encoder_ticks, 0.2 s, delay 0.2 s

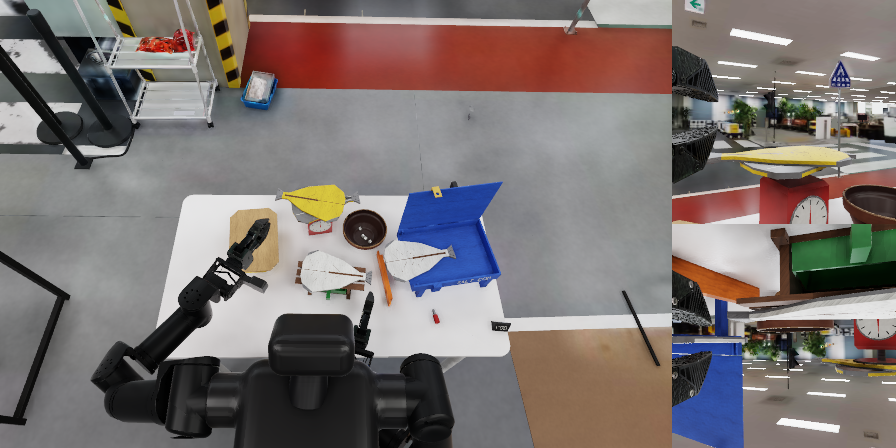R joints 20 -13 46 -103 73 61 -29, 364 -176 101, 96 -28 -1, 1 0 100, 25. L joints -9 54 -34 -108 -43 5 10, 560 168 238, 87 -50 1, 0 -1 -100, 25. Camera -88 -32 1374, 49 -2 -87, 0 -100 2
2275,1906,2568,878,2882,2747,1717,25,1948,2658,1665,820,1558,2103,2166,25

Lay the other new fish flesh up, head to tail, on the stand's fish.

2240,1908,2560,879,2812,2818,1685,26,1948,2658,1665,820,1558,2103,2166,26
